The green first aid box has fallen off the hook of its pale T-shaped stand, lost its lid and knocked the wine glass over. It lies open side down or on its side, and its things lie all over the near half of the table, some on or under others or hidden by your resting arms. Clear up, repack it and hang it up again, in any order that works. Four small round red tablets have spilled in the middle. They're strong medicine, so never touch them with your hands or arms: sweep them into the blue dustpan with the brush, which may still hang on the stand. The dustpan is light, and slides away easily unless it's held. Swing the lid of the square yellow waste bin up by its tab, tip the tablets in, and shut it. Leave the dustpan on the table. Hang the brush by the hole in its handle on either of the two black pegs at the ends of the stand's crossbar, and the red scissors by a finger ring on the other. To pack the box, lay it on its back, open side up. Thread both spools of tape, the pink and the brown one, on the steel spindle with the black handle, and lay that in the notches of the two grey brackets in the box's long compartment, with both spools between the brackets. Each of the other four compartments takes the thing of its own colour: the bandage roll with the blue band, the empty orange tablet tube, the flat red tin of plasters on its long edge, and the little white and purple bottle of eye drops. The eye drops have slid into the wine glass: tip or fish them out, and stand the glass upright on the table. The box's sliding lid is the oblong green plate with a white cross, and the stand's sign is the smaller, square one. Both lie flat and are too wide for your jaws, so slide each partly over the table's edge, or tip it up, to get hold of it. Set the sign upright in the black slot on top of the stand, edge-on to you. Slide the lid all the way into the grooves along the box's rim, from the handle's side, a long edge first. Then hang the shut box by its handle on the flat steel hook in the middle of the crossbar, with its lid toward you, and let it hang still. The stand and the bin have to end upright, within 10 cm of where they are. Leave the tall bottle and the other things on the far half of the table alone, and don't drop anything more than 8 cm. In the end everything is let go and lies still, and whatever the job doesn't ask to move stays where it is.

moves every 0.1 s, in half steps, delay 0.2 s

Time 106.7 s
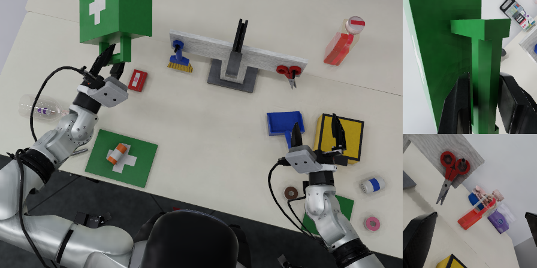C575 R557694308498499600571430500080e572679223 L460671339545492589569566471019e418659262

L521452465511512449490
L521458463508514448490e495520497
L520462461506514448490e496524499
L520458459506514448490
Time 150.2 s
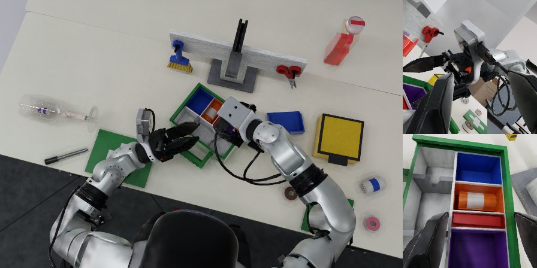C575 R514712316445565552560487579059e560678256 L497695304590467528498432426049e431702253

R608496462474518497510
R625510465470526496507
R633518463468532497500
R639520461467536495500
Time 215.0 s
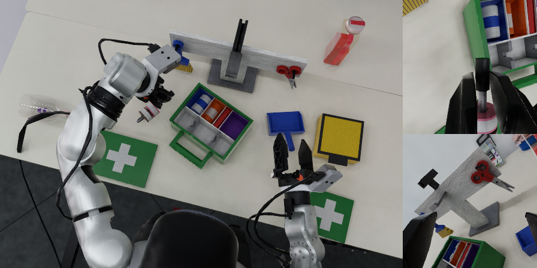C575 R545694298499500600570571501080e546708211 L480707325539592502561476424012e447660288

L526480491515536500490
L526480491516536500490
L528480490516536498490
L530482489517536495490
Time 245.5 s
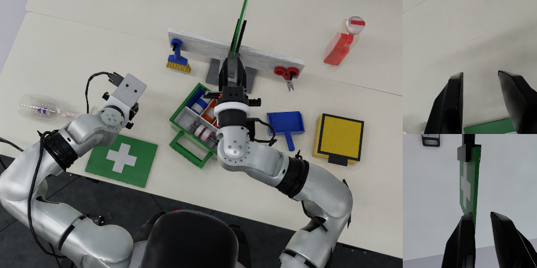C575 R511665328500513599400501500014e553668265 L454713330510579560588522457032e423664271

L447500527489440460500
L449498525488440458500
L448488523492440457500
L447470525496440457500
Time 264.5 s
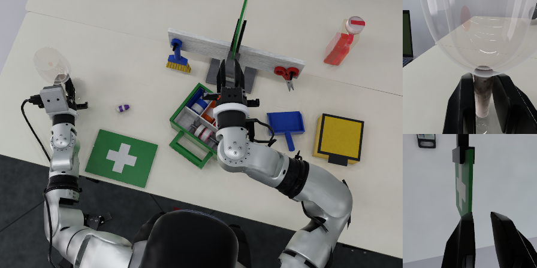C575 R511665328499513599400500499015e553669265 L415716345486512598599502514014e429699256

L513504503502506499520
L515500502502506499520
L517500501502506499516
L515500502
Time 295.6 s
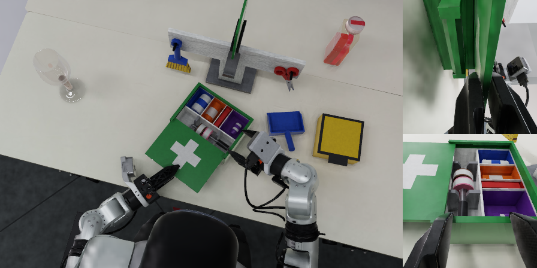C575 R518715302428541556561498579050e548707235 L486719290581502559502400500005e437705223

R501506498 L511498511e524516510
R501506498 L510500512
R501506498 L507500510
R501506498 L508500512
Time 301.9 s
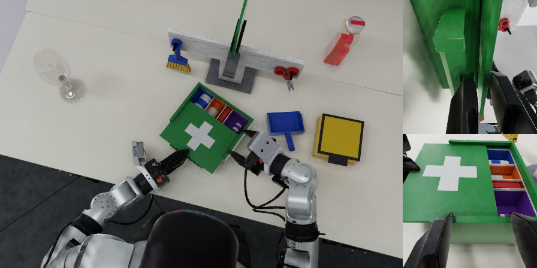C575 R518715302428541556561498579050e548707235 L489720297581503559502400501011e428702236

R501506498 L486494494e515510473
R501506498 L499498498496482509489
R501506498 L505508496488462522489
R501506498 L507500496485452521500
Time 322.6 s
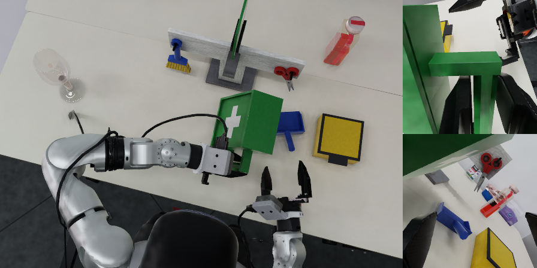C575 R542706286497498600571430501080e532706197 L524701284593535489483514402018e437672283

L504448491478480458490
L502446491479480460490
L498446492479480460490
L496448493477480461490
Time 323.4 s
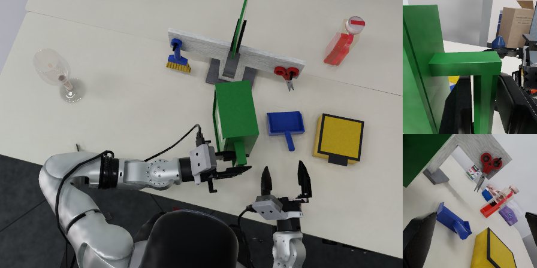C575 R542706286497498600571430501080e532706197 L523691287598499517517489402018e433681278

L487454499475482463490
L484458502473482464490
L483460507474482466490
L482462509474482466490
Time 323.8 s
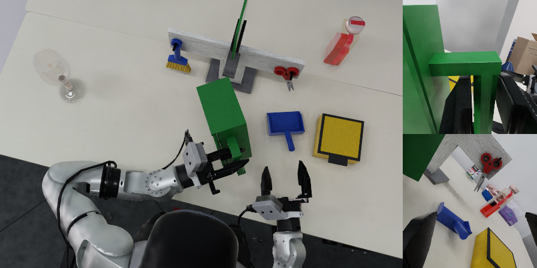C575 R542706286497498600571430501080e532706197 L520687290593487534529470409018e433686276

L483466513472482466490
L483470515471482464490
L482474517469482465490
L481476522472482466490
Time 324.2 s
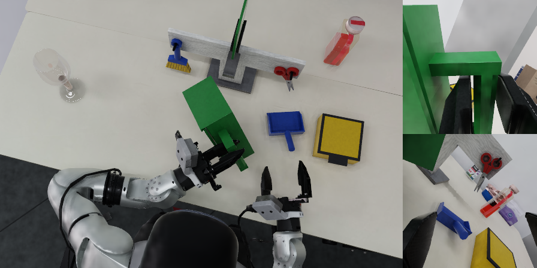C575 R542706286497498600571430501080e532706197 L517684295584480551536451421018e435691273

L480480526471480469490
L480480526472482466490
L480484526472482466490
L479486531472482466490
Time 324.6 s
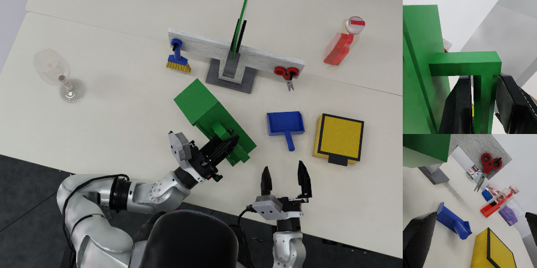C575 R542706286497498600571430501080e532706197 L514682302570478568537430439018e439696271

L479488531472482468490
L478490531472482468490
L478492531472482468490
L479494531472482468490
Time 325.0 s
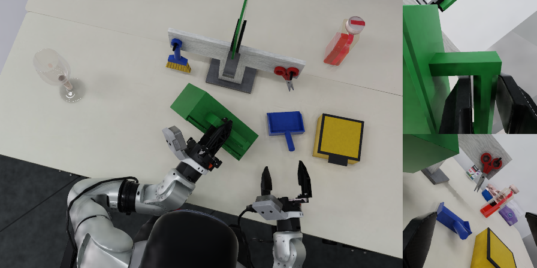C575 R542706286497498600571430501080e532706197 L511682308558481579533416456018e442700270

L479496529475482470490
L481498528477482471490
L482496526480484472490
L484496523480486474490
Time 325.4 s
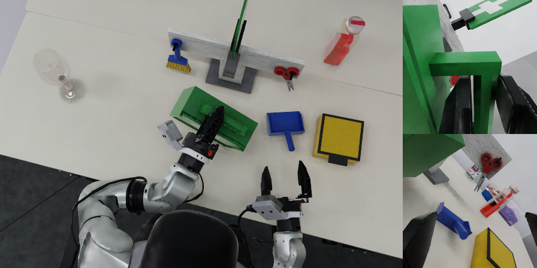C575 R542706286497498600571430501080e532706197 L506684316542490590523405479018e448702269

L486494518483488476490
L488492516487490477490
L490492517487490477490
L491492519490490478490
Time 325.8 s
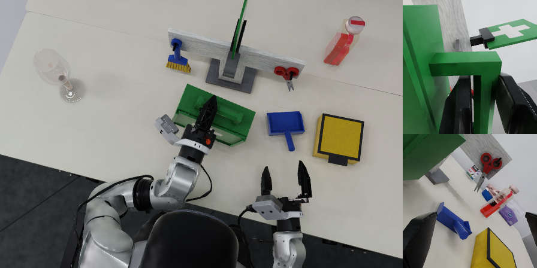C575 R542706286497498600571430501080e532706197 L504686320533498594515401493018e451704269

L499490525493494481490
L502490531496496487490
L506488529501498489490
L507486517504500493490
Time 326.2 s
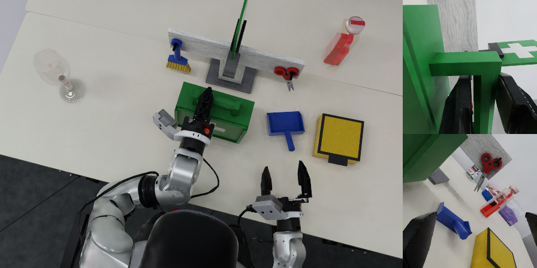C575 R542706286497498600571430501080e532706197 L502687326527505596507400503018e454704270

L509484510507502494490
L510482507509504495490
L513480509509504495490
L513480509509504495490
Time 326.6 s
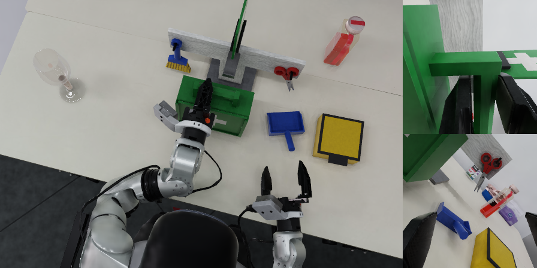C575 R542706286497498600571430501080e532706197 L502688330525506597504400505018e456702272

L513480509509504495490
L512480507512504497490
L513480503510504497490
L512478497510506497490
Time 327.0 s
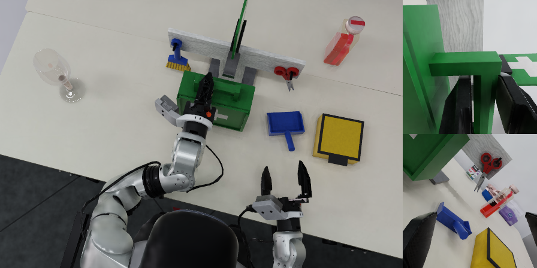C575 R542706286497498600571430501080e532706197 L502688333524507597504400506018e457702273

L510478493511506495490
L510480491511506495490
L510478491511504495490
L509480489509504495490
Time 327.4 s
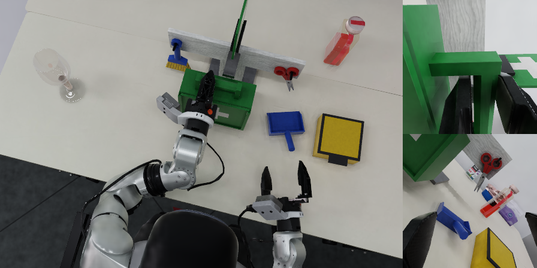C575 R542706286497498600571430501080e532706197 L503688334525506597504400505018e457702273

L508484492508504498490
L504486493508502498490
L503496495
hold
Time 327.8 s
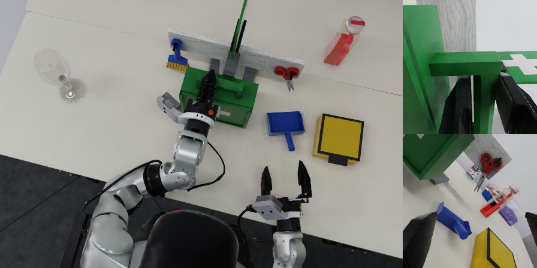C575 R542706286497498600571430501080e532706197 L504685333526502596502400502018e457702273

hold
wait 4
L505504509487500504490
L507506519475502507490
L508508529471500508490
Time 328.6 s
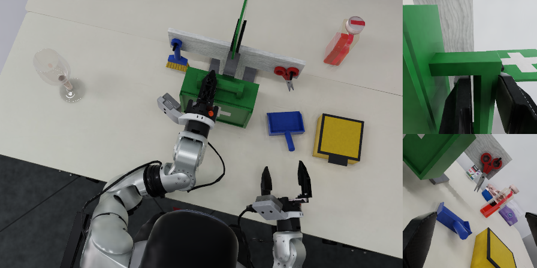C575 R542706286497498600571430501080e532706197 L504685333527505596503400504018e458700274

L509512533473500508490
L506512538483498505490
L509510539490500503490
L508506537e522500498
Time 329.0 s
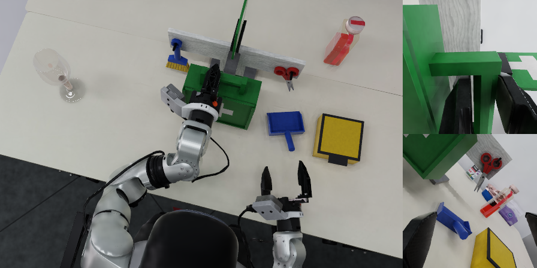C575 R542706286497498600571430501080e532706197 L506686337526517595506401516018e460698277

L508502535e524502495
L502496531
L500504523
L500508515
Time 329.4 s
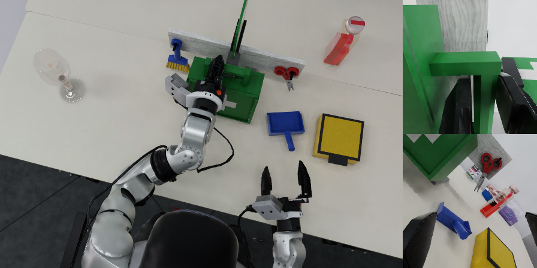C575 R542706286497498600571430501080e532706197 L508688343526519595506402518018e463698277

L505510509
L504512505e515514486
L503516503e516516481
L497508503
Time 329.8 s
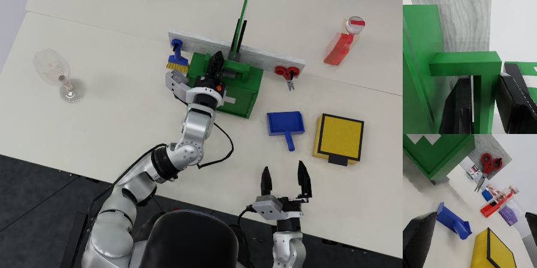C575 R542706286497498600571430501080e532706197 L507689345526518595507402517018e464698276

hold
hold
hold
hold
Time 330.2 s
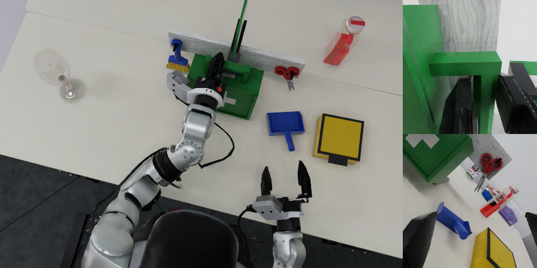C575 R542706286497498600571430501080e532706197 L508690344527518595507402517018e466700275

L502502499498500501514
L502502499498500501509
L502502499498500501507
L502508499
L502506499
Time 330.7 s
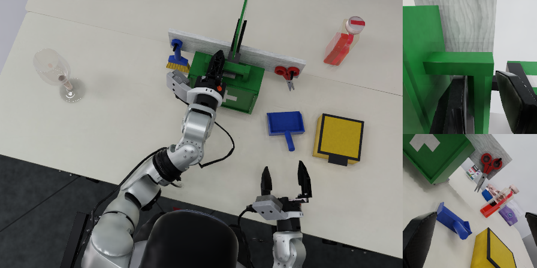C575 R542706286497498600571430501080e532706197 L508689345527517595507402516027e466700275

L502506499
L502506499
L500504500
L502504499
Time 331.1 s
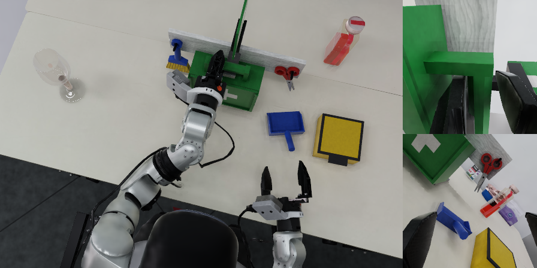C575 R542706286497498600571430501080e532706197 L508690345526518595507402517027e466700275

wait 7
L493498475
L487494452
L481486431
L477482425
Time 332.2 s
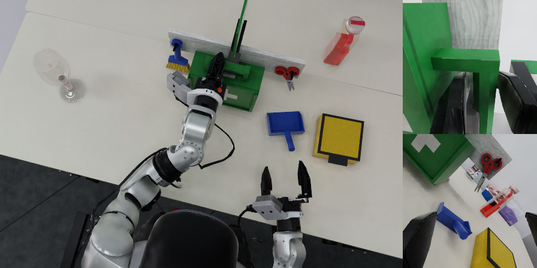C575 R542706286497498600571430501080e532706197 L507690341527520594507402519027e465701273

L462488430502500499525
L454494440502500499525
L454498453502498499515
L471498471
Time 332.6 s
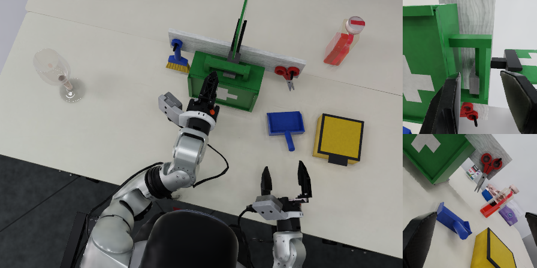C575 R542706286497498600571430501080e532706197 L502689329527520594507402519049e460705269

L473500478502498499531
L472506481502498501531
L470506481501498502519
L475504484
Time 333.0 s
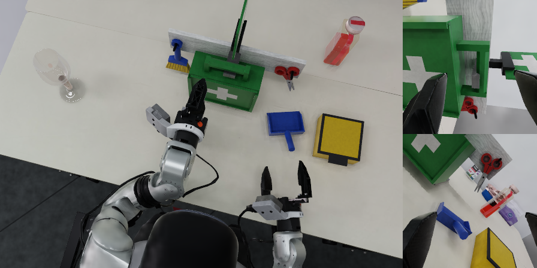C575 R542706286497498600571430501080e532706197 L497689325527519594506402518078e455706266

L480504487
L480506489
L480506489
L480506489
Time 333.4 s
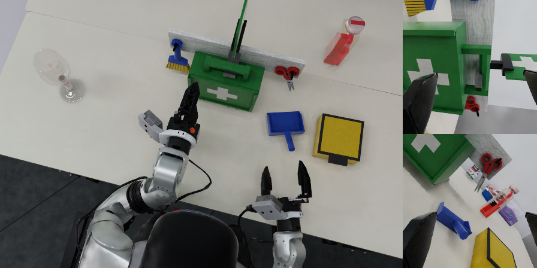C575 R542706286497498600571430501080e532706197 L494689322527519594506402518081e452707264

L480506489
L486504494
L489504497
L492506500
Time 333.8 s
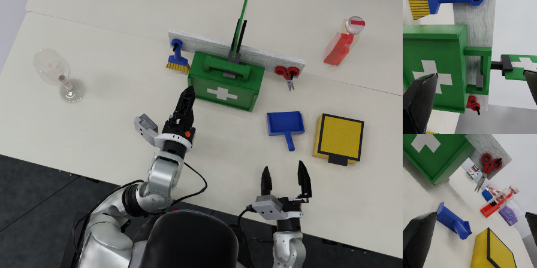C575 R542706286497498600571430501080e532706197 L492689321527518595506402518081e450708262

L492506500
L494506500
L494506500
L494504500
L496502499
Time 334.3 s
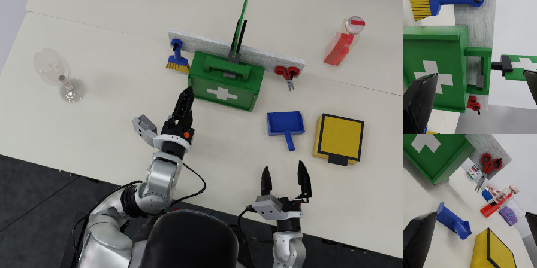C575 R542706286497498600571430501080e532706197 L492690321527519595506402518081e449708262

hold
hold
hold
hold
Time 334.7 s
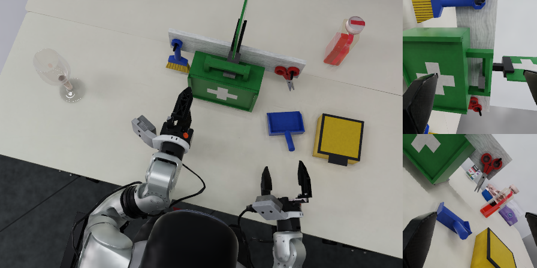C575 R542706286497498600571430501080e532706197 L491690320526519595506402518081e449708262

hold
hold
hold
hold
